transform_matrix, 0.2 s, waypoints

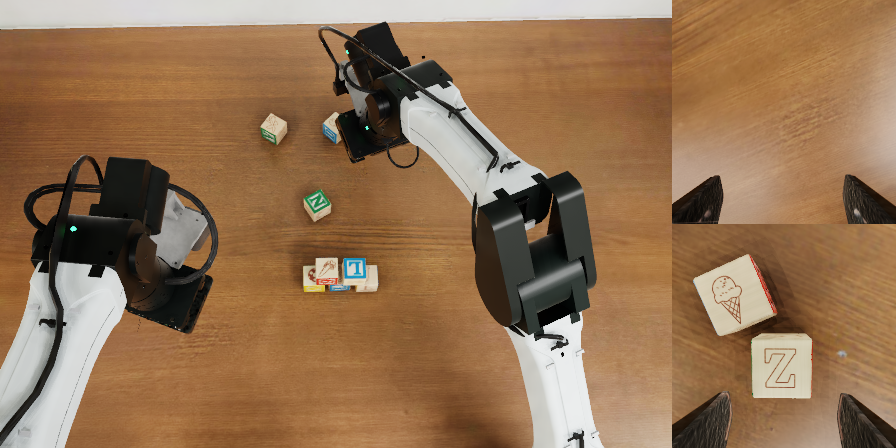R 509 -40 49, 31 13 -94, 37 -93 0, 52. L 244 215 135, 12 -5 -99, -37 -93 0, 66. Camera 18 45 888, 39 -4 -92, -3 -100 3
right matrix: 0.875 0.370 0.311 0.509 0.348 -0.929 0.126 -0.040 0.335 -0.002 -0.942 0.049; gripper: 0.052
left matrix: 0.922 -0.369 0.117 0.244 -0.365 -0.930 -0.049 0.215 0.127 0.003 -0.992 0.135; gripper: 0.066

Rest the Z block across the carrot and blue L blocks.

right matrix: 0.894 0.378 0.242 0.525 0.364 -0.926 0.104 -0.033 0.263 -0.005 -0.965 0.030
